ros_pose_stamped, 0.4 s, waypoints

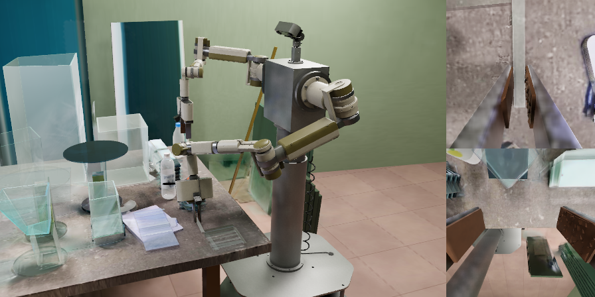R 424 -286 253, 0 0 -100, 0 -100 0, 83. L 497 134 15, 2 31 -95, 100 -5 0, 11. Camera 945 1676 913, -32 -88 -34, -94 34 0
right_pose: {position: {x: 0.4244, y: -0.2859, z: 0.2534}, orientation: {x: -1.000, y: -0.001, z: -0.002, w: 0.000}}
right_gripper: {position: 0.0829}
left_pose: {position: {x: 0.4969, y: 0.1341, z: 0.0155}, orientation: {x: -0.717, y: -0.680, z: -0.114, w: 0.107}}
left_gripper: {position: 0.0115}

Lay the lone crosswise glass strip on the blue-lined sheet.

right_pose: {position: {x: 0.4243, y: -0.2858, z: 0.2534}, orientation: {x: -1.000, y: -0.002, z: -0.001, w: 0.000}}
right_gripper: {position: 0.0839}
left_pose: {position: {x: 0.5120, y: 0.1304, z: 0.0392}, orientation: {x: -0.728, y: -0.668, z: -0.115, w: 0.107}}
left_gripper: {position: 0.0000}
